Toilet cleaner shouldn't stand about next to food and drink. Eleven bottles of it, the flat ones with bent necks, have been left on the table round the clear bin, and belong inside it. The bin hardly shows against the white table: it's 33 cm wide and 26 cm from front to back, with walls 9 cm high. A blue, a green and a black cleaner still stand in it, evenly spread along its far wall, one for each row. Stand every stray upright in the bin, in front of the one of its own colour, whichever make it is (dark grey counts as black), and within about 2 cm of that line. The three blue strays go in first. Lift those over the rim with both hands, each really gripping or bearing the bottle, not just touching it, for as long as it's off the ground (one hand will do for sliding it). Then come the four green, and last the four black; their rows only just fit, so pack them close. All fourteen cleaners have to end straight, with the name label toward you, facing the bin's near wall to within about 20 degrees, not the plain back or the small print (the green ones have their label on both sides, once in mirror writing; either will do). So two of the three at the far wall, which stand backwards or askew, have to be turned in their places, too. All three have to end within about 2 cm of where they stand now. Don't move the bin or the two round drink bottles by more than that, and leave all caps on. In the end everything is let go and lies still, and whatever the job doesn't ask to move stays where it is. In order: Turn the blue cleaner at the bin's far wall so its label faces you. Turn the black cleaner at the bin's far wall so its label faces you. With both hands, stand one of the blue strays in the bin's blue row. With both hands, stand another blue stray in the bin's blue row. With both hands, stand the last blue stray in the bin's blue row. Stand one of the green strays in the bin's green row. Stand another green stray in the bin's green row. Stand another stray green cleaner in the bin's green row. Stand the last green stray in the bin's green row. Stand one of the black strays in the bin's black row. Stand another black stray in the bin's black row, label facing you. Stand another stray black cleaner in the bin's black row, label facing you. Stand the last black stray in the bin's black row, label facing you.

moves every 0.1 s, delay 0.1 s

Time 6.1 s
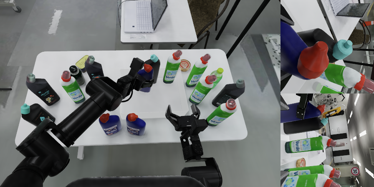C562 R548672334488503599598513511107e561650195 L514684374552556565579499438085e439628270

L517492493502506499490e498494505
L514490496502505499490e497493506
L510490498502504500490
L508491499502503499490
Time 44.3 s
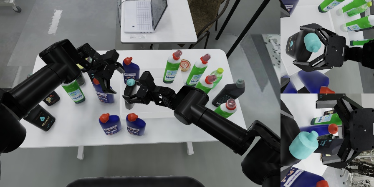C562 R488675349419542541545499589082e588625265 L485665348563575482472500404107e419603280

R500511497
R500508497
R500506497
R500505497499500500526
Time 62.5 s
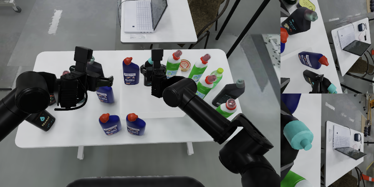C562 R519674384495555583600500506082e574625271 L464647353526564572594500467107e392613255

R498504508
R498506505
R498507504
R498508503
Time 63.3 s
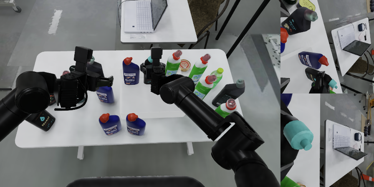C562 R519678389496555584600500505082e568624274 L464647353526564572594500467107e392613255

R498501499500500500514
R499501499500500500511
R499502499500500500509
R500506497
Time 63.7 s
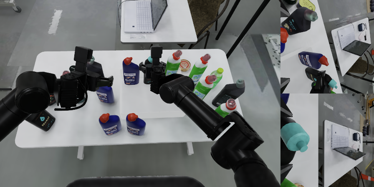C562 R519676390496554584600500505091e568623274 L464647353526564572594500467107e392613255

R500506496
R500506497
R500504498
R500503499
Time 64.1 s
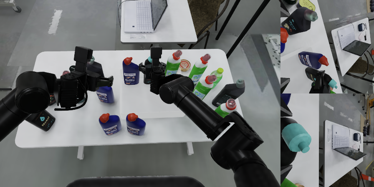C562 R519677389496554584600500505092e568624274 L464647353526564572594500467107e392613255

hold
hold
hold
hold
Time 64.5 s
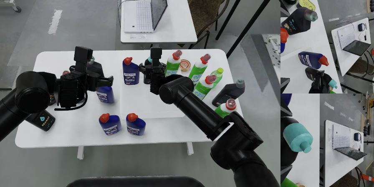C562 R519678389496554584600500505092e569624273 L464647353526564572594500467107e392614255

R501493488 L505503495501498500500
R501485477 L510506490503496499500
R503485479 L520510480503495498500
R503488485 L524514474503494498500
R503492489 L524514475502496498500
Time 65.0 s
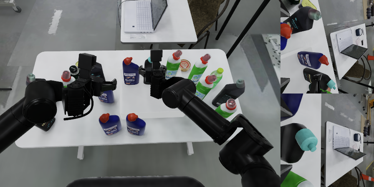C562 R518673382496555584600500505092e575625270 L468649349520560577597501474107e393618253

R503493489500499500500 L524513474501498499500
R503493489500498500500 L526510474502499499500
R504493489501498500500 L529510471501500499500
R503495493 L520507479
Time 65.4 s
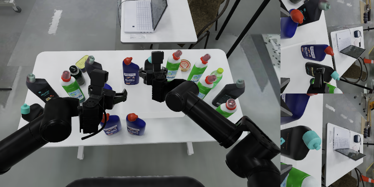C562 R519671377494555584600500508092e580626268 L477653339517558580598501478107e397625250

R503496491500497500500 L520503480500502499500
R502495488500496500500 L523501477500503500500
R504496492 L520503479499504499500
R504496485501494500500 L514501486499504499500
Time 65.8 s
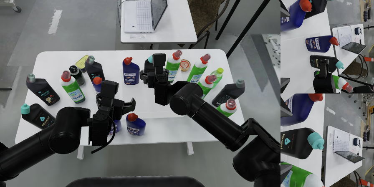C562 R519669373490554583599500512092e585625266 L485654331519558579597500476107e400629249

R503494475501490500500 L511500488498503500500
R507497467501487500500 L516502480497504501500
R507500464502485500500 L520504475498505501500
R509502475502490499500 L516504480499504500500e507509495
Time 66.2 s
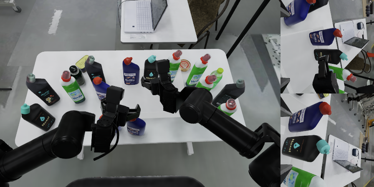C562 R519667362476552582596501528092e595624261 L490655324523560577596500472107e401630248

R508504479501491499478 L512511479498502500500e507512490
R504502478501489500478 L510518475497500500500
R507504475501489500484 L512522470497500501500
R506503485501494500495e512498486 L509515479
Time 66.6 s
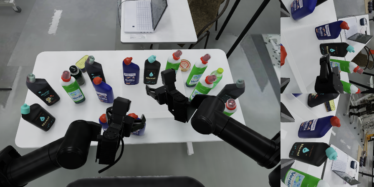C562 R520668353463551578590500543072e604621254 L495660316523562575595501470107e404634245

R506505485501493500500e511498486 L507517481497499500500
R503504480501489501500 L504523480498496500500
R507506478501489500500 L506529474497496500500
R507510474502486500500 L504528475497496500500
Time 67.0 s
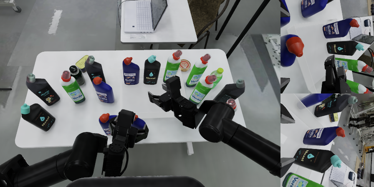C562 R522669345452549573583501555070e610619248 L497667308520563575596501473107e406638240

R507512469502483501500 L502526479497496500500e508514476
R508516466501483501500 L501517487498498500500e507511482
R507517467501483500500 L501507495
R505519468501483500500
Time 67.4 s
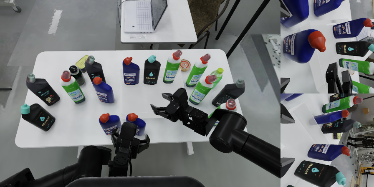C562 R522673332433545559567500575070e616615243 L498675301517565574597500477107e409643232

R503519469501483501500
R500521469500484501500
R498521471500485501500
R498515481500490500500 Le505504494
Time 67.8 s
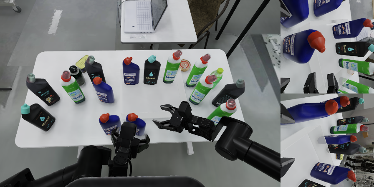C562 R522681319420543541545500589070e617615239 L498675301517565574597500477107e409643232

R496513485500492500500 Le505505493
R494510485501492501500
R494512486500493501500
R495510489500494500500
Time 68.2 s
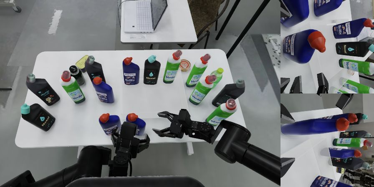C562 R521686312415542530533500594070e616617239 L498675301517565574597500477107e410644231

R496506493500496500500
R497504495500497500500e496507497
R497504495500497500500e496507497 Le505504493
R497504496500498501500 Le505505493
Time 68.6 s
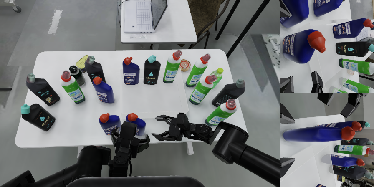C562 R519689309413543525527500596070e614619239 L498675302517565574597500477107e410644230

R497504496500497501500
R497504496500497500500
R497504496
R498501498
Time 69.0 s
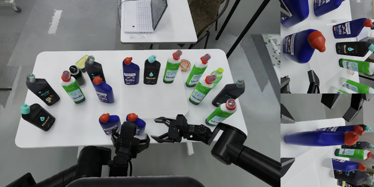C562 R518691307412542521524500597070e613621239 L498675301517565574597500477107e411645229

hold
hold
hold
hold
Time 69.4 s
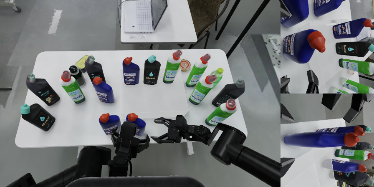C562 R518691306412542521523500597070e613621239 L498675301517565574597500477107e411645229

R489505503500499500500 L503508508
R478510505 L505516517
R469512507 L505522524
R467513509 L506523526
R472511508 L504520522
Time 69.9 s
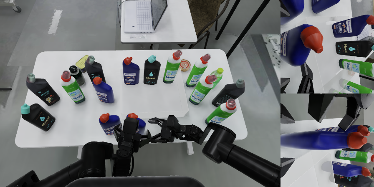C562 R510696308412543520523500597070e608626241 L500681308518565574597499477107e414646231

R477507507 L503515517
R488503505501500500460 L502508509500499501460
R496500503501500500460 L501503503500499500460
R501500502500500500460 L500501500500500500460
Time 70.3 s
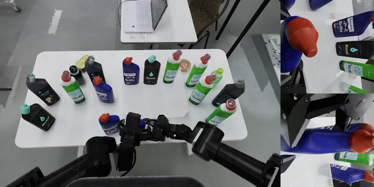C562 R502698309412542521523500597051e602630244 L501686314517565574597500478094e417646233

R500499501500500500460 L499501500500500501460
R500499501500500500460 L499501500500500500460
R500500501500500500460 L499501500499500500460
hold
